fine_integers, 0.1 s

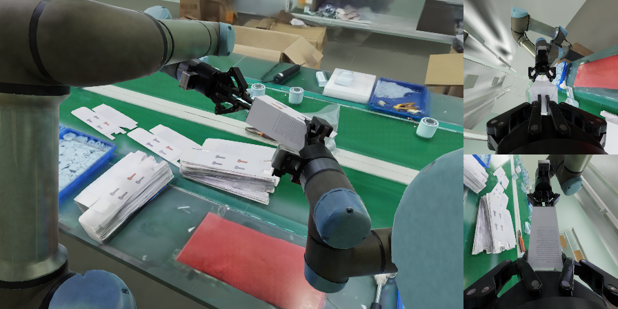R 492 135 286, 87 44 -20, 32 -21 92, 68. L 525 278 312, -19 -97 -16, -33 22 -92, 12. Camera -116 9 729, 69 34 -64, 45 -89 0
49224,13515,28633,14107,15977,16091,6796,52497,27760,31167,1916,-21467,17599,1186

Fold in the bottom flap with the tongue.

49217,13524,28641,14101,15969,16096,2753,52579,28373,31228,1890,-21473,17579,1179
